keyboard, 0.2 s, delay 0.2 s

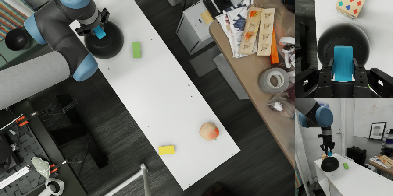R -191 890 300, 0 100 0, 80 0 60, 29. Camera 1026, 0 100 4, 100 0 0

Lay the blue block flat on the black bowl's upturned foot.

> f13 x29
